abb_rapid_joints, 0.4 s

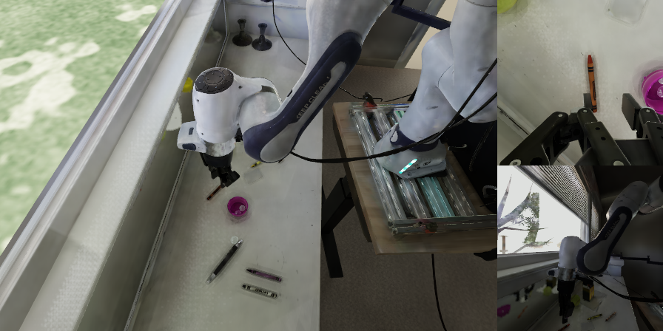R joints 2 21 6 -123 -2 149 -30, 582 96 73, 8 4 -100, -65 76 -2, 38. Camera 517 452 721, -3 -52 -85, -100 6 0
MoveAbsJ [2.4,21.0,6.3,-123.5,-2.0,149.4,-29.8], vmax, fine, tool0;
g_MoveTo 37.6;

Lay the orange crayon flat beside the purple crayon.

MoveAbsJ [-1.1,23.1,8.6,-122.5,-0.1,150.3,-38.8], vmax, fine, tool0;
g_MoveTo 37.9;
